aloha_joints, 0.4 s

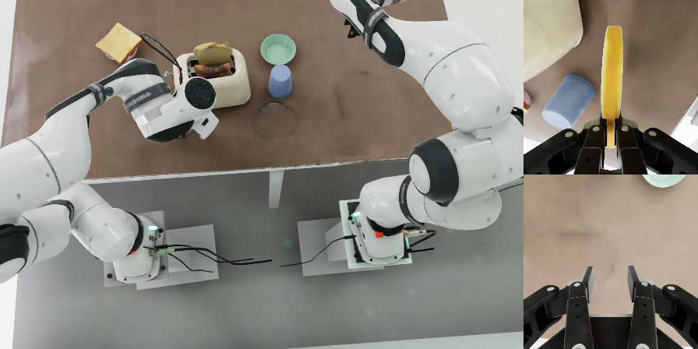R joints 3 -16 7 -118 2 104 -84, 467 -304 270, 0 0 -100, 100 8 0, 40. L joints -50 -30 -4 -151 27 111 23, 294 216 135, 25 38 -89, -96 -3 -28, 9. Camera -178 -26 1145, 27 -1 -96, -7 -100 -1
[-0.877, -0.528, -0.071, -2.639, 0.467, 1.943, 0.400, 0.10, 0.044, -0.277, 0.129, -2.065, 0.038, 1.811, -1.465, 0.46]

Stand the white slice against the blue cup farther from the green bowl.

[-0.824, -0.482, 0.116, -2.555, 0.389, 1.853, 0.701, 0.10, 0.042, -0.277, 0.130, -2.065, 0.038, 1.811, -1.466, 0.46]
